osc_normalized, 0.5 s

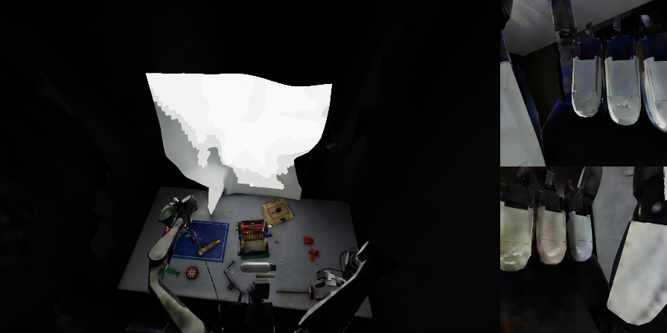R 156 -296 75, 35 34 -87, 93 -2 36, 36, tips 43 103 70, 47 41 76, 26 76 6, 41 75 -7, 54 72 -21. L 515 375 97, 50 -17 -85, 3 98 -18, 36, tips 45 -101 69, 44 -39 71, 25 -71 7, 30 -78 -18, 50 -69 -22. Camera -42 23 1209, 64 -3 -77, -3 -100 1

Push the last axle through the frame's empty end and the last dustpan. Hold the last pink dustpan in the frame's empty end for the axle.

[-0.002, 0.001, 0.000, 0.000, 0.000, 0.000, 0.14, 0.000, 0.000, 0.000, 0.000, 0.000, 0.000, 0.000, 0.000, 0.000, 0.000, 0.000, 0.000, 0.000, 0.000, 0.000, 0.023, 0.119, -0.043, 0.147, 0.006, 0.041, 0.29, 0.000, 0.000, 0.000, 0.000, 0.000, 0.000, 0.000, 0.000, 0.000, 0.000, 0.000, 0.000, 0.000, 0.000, 0.000]
